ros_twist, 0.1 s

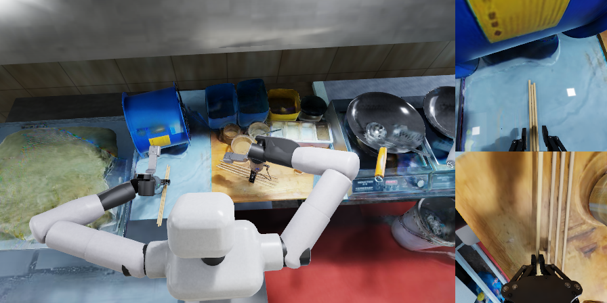R 378 -170 36, 1 0 -100, 90 -44 1, 5. L 391 247 35, 42 -4 -91, -9 -100 0, 29. Camera -137 -46 1193, 50 -1 -87, -5 -100 -2

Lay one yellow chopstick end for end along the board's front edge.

right_twist: {linear: {x: -0.031, y: -0.030, z: -0.002}, angular: {x: 0.00, y: 0.01, z: 0.75}}
right_gripper: {position: 0.000}
left_twist: {linear: {x: 0.000, y: 0.000, z: 0.000}, angular: {x: 0.00, y: 0.00, z: 0.00}}
left_gripper: {position: 0.029}
